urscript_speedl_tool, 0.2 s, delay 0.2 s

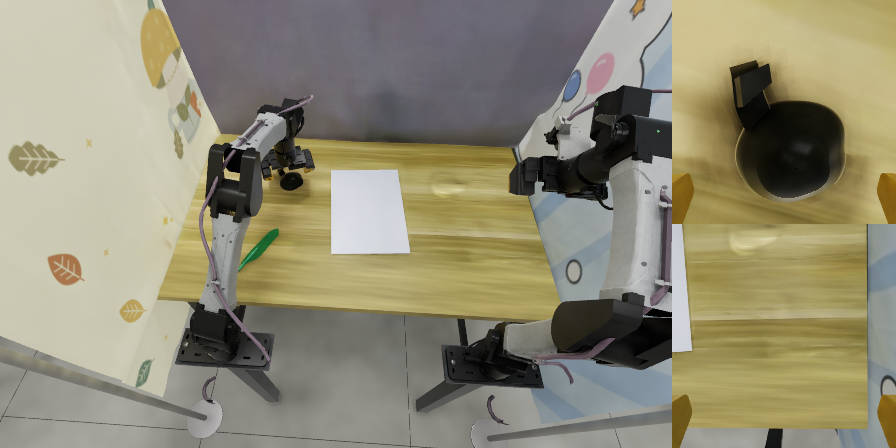R 409 523 439, 1 89 45, 100 2 -6, 94. L -139 787 714, -4 98 19, 96 -1 27, 94. Camera 831, 1 83 56, 100 -1 0

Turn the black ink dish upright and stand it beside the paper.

speedl(in_tool([0.000, 0.000, 0.000, 0.00, 0.00, 0.00]), a=5) # right
rq_move(0) # right
speedl(in_tool([-0.007, -0.003, 0.006, 0.01, -0.01, 0.00]), a=5) # left
rq_move(0) # left
